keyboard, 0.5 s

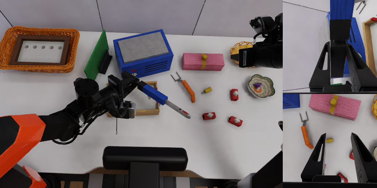R 311 537 376, -24 79 56, 96 12 25, 35. L -11 594 310, 74 27 62, 1 91 -40, 22. Camera 744, 2 91 41, 100 -2 0

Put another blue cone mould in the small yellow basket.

R> a47 r19 s28 k1 q6 j1 L> x22
